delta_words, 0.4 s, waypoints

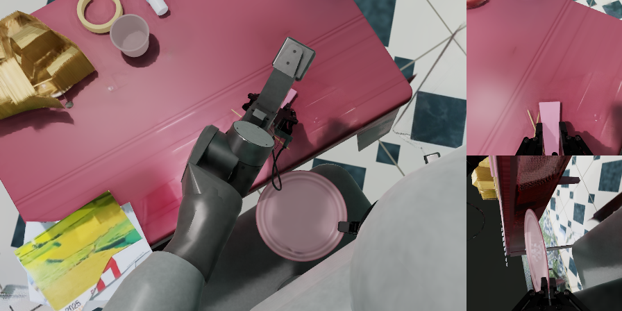R 188 1061 82, -94 31 14, 30 95 -8, 2. L 75 998 281, 29 82 49, 86 0 -51, 22. Camera 1017, 0 98 19, 100 0 0

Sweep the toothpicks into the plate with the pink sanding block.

R down 1 tipaway 0 close 2 L left 22 down 2 away 7 cw 1 tipleft 1 close 11
